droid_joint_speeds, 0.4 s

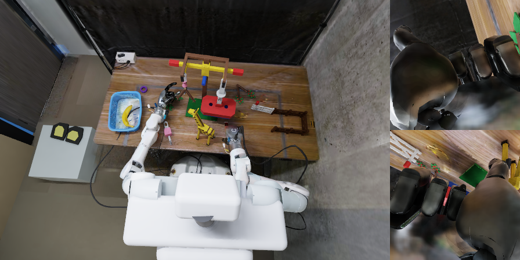R joints -57 -56 -55 -158 -108 -63 63, 362 -122 175, 27 4 -96, -95 19 -26, 62, tips -34 -126 242, -32 -199 243, -7 -144 142, 13 -145 137, 32 -150 128. L joints 48 31 24 -74 -38 -16 -3, 656 180 150, 41 -89 18, 85 30 -44, 95, tips -45 118 232, -49 229 232, -12 152 144, 5 158 133, 24 163 123. Camera -47 28 1254, 36 2 -93, 6 -100 0

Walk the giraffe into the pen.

[-0.29, 0.89, -0.01, 0.26, -0.87, 0.65, 0.21, 0.31, 0.000, 0.000, 0.000, 0.000, 0.000, 0.000, 0.000, 0.000, 0.000, 0.000, 0.000, 0.000, 0.000, 0.000, 0.000, 0.00, 0.00, 0.00, 0.00, 0.00, 0.00, 0.00, 0.00, 0.000, 0.000, 0.000, 0.000, 0.000, 0.000, 0.000, 0.000, 0.000, 0.000, 0.000, 0.000, 0.000, 0.000, 0.000]
